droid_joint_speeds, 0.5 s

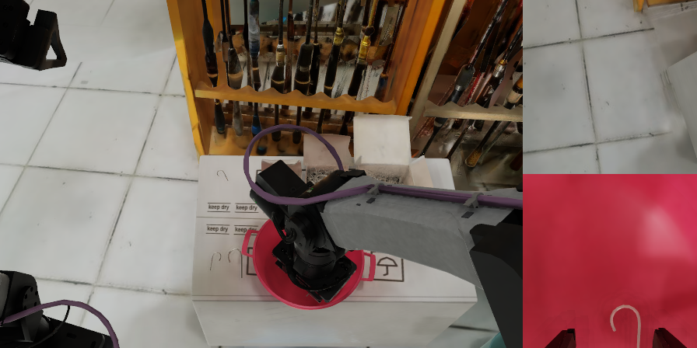R joints 55 108 64 -43 5 83, 201 -47 29, 11 -1 -99, -46 -89 -4, 31. L joints 13 74 90 -78 5 11, 275 362 312, 48 2 -88, 2 -100 -2, 90. Camera -73 -47 676, 56 16 -82, 27 -96 0

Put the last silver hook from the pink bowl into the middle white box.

[0.00, 0.00, 0.00, 0.00, 0.00, 0.00, 0.67, 0.00, 0.00, 0.00, 0.00, 0.00, 0.00, 0.00]
